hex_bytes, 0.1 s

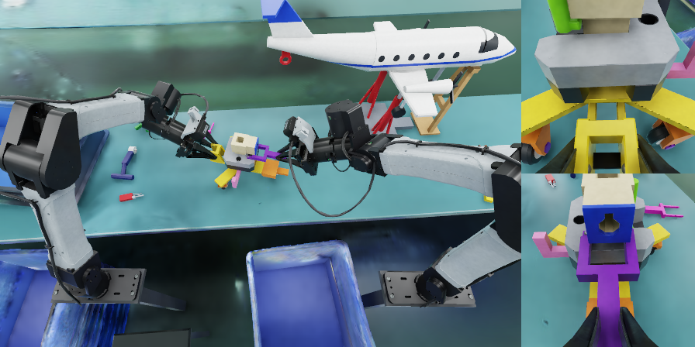R 50 580 382, -85 49 20, 22 0 97, 14. L -134 624 427, 84 50 -20, -23 1 -97, 32. Camera 714, -1 87 49, 100 1 0

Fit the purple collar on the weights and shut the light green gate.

800800800800800800FFF800800800800800800CBF
